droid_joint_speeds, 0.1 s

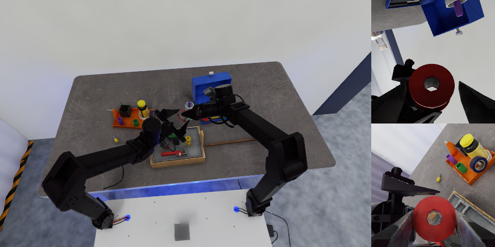R joints 16 92 68 -14 -56 14, 353 -51 223, 17 92 -35, 59 -38 -71, 46. L joints -43 91 49 33 2 -163, 347 -37 219, 69 -71 -17, 72 63 28, 60. Camera -127 -16 881, 55 -4 -83, -8 -100 -1

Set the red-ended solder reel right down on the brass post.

[0.00, 0.00, 0.00, 0.00, 0.00, 0.00, 1.00, 0.00, 0.02, 0.00, 0.01, 0.00, 0.00, 0.30]
